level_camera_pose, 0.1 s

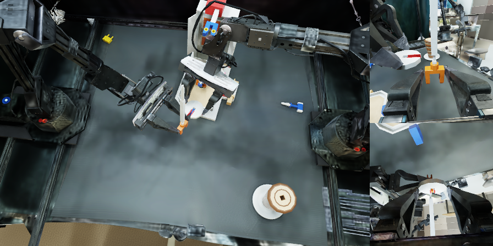R 34 620 301, -27 87 -42, 83 -1 -56, 51. L -5 657 261, 82 0 -57, -57 -1 -82, 34. Camera 802, 1 93 38, 100 -1 0
R509655325473587458583499444051 L499664315582500443443499418034

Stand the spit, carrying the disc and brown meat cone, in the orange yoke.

R507654325472586458583500444010 L499664315582500443443500418000
